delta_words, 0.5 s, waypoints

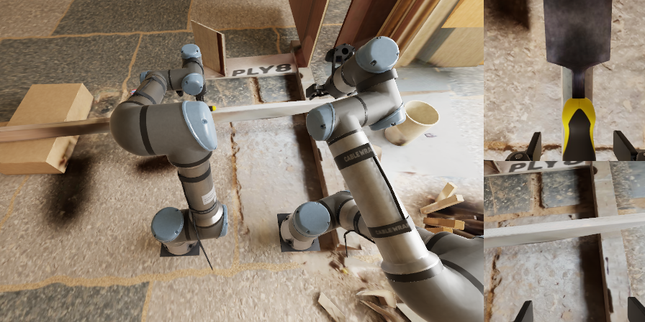R 286 569 583, -2 87 49, 100 0 4, 88. L -195 836 773, 0 100 -1, -12 1 99, 69. Camera 1060, 0 87 49, 100 0 0

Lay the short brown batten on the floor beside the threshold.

L up 80 away 1 tipaway 0 open 1
